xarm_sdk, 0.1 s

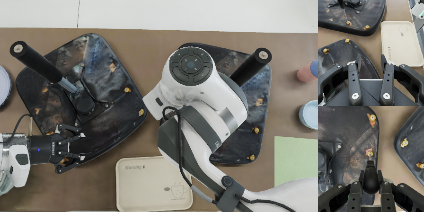R 565 -39 223, 0 0 -100, 15 99 0, 26. L 422 224 231, 5 -73 -68, -100 -7 0, 45. Camera 450 15 874, 15 -1 -99, 1 -100 1
right.set_servo_cartesian([565.2, -38.5, 223.0, -179.8, 0.2, 171.2])
right.set_gripper_position(253)
left.set_servo_cartesian([421.5, 223.9, 230.9, 180.0, -46.8, -86.2])
left.set_gripper_position(437)

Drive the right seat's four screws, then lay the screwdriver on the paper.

right.set_servo_cartesian([567.5, -37.7, 222.1, -179.9, 0.1, 170.9])
right.set_gripper_position(0)
left.set_servo_cartesian([421.6, 223.9, 230.9, 180.0, -46.8, -86.2])
left.set_gripper_position(433)
